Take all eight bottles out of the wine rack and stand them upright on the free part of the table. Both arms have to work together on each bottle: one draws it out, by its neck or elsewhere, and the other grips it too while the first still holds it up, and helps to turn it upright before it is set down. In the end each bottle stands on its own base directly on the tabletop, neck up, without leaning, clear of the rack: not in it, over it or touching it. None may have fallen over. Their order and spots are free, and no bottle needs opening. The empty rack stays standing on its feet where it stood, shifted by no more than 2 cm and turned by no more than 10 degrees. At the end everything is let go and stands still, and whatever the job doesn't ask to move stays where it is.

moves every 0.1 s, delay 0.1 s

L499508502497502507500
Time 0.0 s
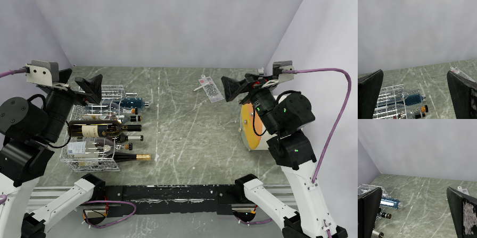C559 R545614362463484591589523540087 L438605353521481596597496478087

L498517505494503514500
L497524506492505521500
L502526506491508524500
R492513503498497500474 L506523504491511523500
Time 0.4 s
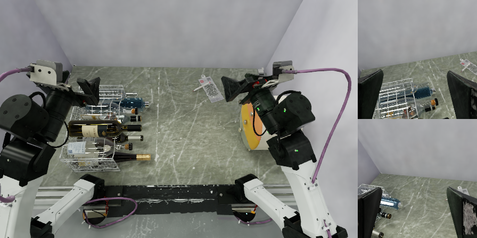C559 R545614362463484591589523540087 L434610355520490597598505480087

R485525506497494501474 L508518502493511521500
R478536509496491502481 L506512500495510519500
R480523505499491503500 L506505497498509514500
R478514501501490504500 L503503498498507514500
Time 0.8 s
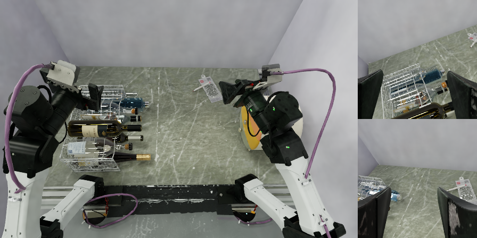C559 R542626365460493591588525540061 L435619357527505596594522472087

R477510501503488505500 L501504499498506514500
R473518503502487506500 L500505501498506516500
R478513502502489505500 L500503501498505513500
R477512502502489505500 L499504501498505513500
